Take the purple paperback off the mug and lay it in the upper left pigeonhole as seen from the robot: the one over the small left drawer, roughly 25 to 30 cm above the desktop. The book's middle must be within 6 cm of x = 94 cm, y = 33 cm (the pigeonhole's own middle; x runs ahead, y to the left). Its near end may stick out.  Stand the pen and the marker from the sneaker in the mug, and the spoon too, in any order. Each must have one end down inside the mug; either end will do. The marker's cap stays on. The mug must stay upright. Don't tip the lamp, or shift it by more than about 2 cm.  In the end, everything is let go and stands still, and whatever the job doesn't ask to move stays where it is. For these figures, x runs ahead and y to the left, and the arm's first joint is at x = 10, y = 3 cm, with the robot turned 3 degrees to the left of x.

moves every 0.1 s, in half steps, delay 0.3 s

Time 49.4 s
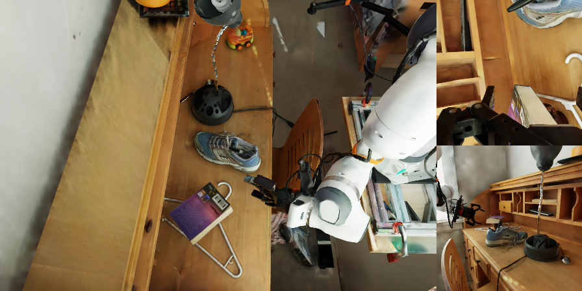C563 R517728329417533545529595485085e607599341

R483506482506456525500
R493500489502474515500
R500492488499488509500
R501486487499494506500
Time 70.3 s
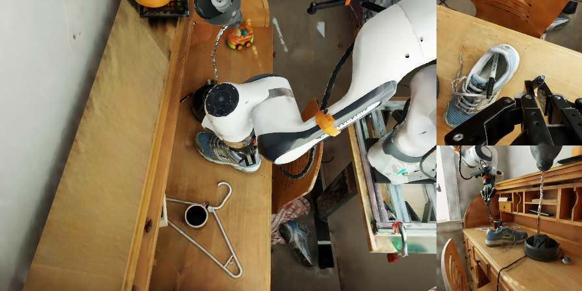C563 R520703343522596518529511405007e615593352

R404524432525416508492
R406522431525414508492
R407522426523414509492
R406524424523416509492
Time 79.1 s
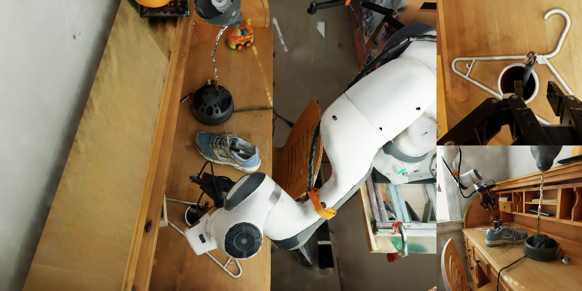C563 R491720308478590538592532477029e598607338

R567504640445578509500
R566508634448580513500
R559512633454582514500
R554514634457582516500
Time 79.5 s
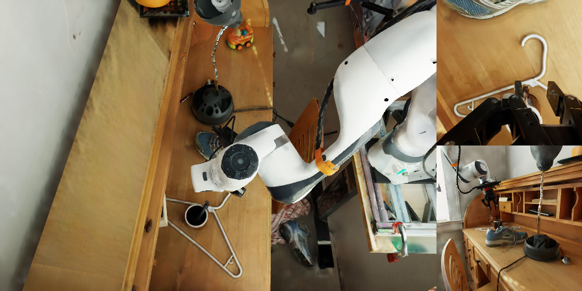C563 R500717330489597521577522440029e607597350

R546512624467574515500
R538512615473566514500
R521504574483544513500
R506498536489524510500
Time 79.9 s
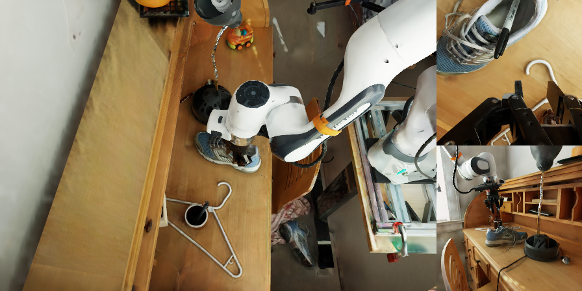C563 R510720351490599503546507412029e616592357

R492492509495512509500
R485490498496506507500
R483490497498504508500
R482492498498504508500
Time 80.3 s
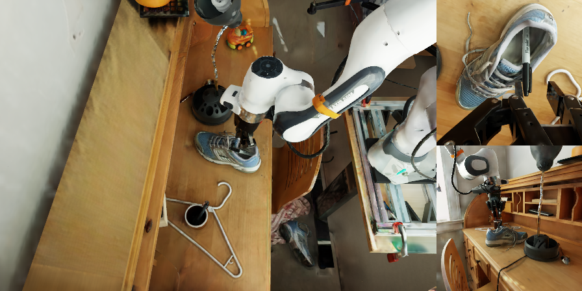C563 R516722363487599497526501403029e620591360

R485494498497502505500
R491496499
R494498499
R496498500
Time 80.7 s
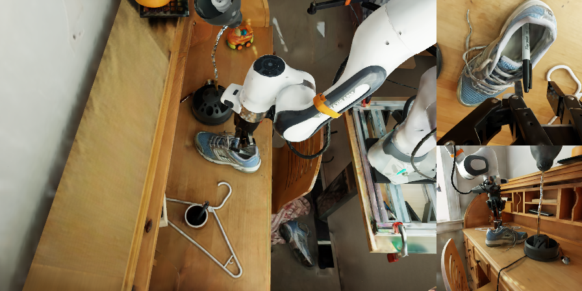C563 R515721363484599497524501403029e620590360

hold
hold
hold
hold
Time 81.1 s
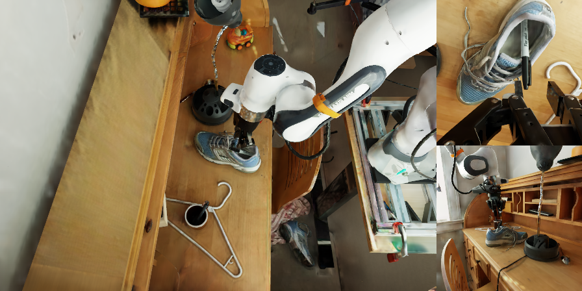C563 R514721363484599496523500403029e620590360

hold
hold
hold
hold
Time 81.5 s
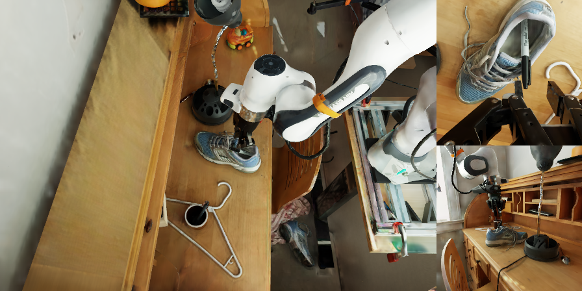C563 R514721362483599496524500403029e620590360

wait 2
R496520500501502498500
R490538501
R486562501501504498500
R481578500
R478578501
R479570499
R479552499
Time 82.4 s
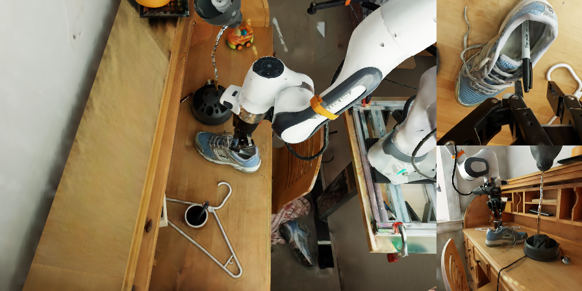C563 R514724363484599496524500403029e618591360

R480540497
R485524498
R488516497
R490510496
